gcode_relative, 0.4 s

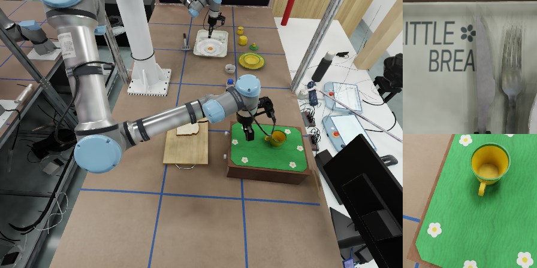R 572 -584 259, 16 12 -98, 24 -97 -8, 87. L 394 562 33, -14 1 -99, -6 -100 0, 11. Camera 400 -1124 1003, -2 57 -82, 100 5 0

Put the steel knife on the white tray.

T2 G91 G1 X0.0 Y-0.5 Z1.2 A0.0 B0.0 C0.0 S0.0
